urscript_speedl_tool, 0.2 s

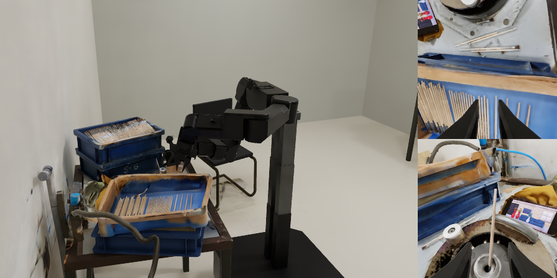R -211 802 1841, -50 19 -85, -82 23 53, 37. L -119 708 1580, -24 96 13, 97 24 -4, 20. Base. Camera 942, 0 34 94, 100 0 0

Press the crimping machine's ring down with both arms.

speedl(in_tool([-0.002, 0.022, 0.008, -0.03, 0.04, 0.03]), a=5) # right
rq_move(158) # right
speedl(in_tool([-0.084, 0.062, -0.011, -0.14, -0.04, -0.05]), a=5) # left
rq_move(204) # left
set_base([0.000, 0.000, 0.00])
